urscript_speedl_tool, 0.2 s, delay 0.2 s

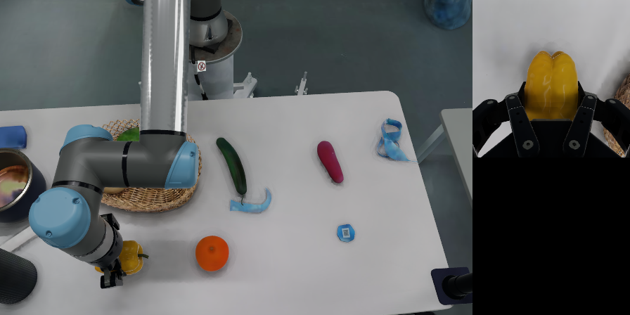R -244 799 169, 0 100 1, -19 -1 98, 62. Camera 856, 0 89 46, 100 0 0

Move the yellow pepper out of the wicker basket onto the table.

speedl(in_tool([0.000, 0.002, 0.018, 0.00, 0.00, 0.00]), a=5)
rq_move(191)
